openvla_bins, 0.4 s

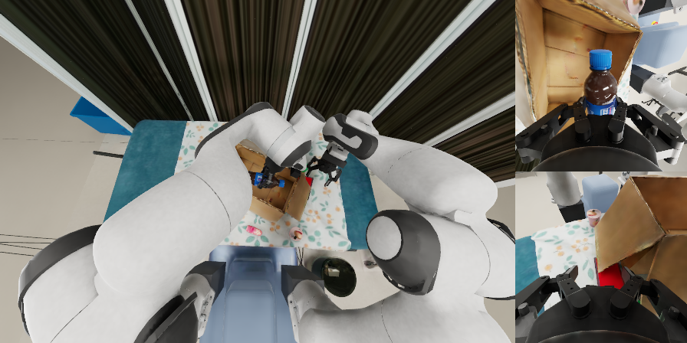R 281 41 768, -34 79 51, -86 -48 18, 85. L 16 34 651, -40 56 73, -16 74 -65, 53. Camera 842, 1 -36 -93

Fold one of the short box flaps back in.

128 128 128 128 128 128 255 128 127 127 128 128 128 38
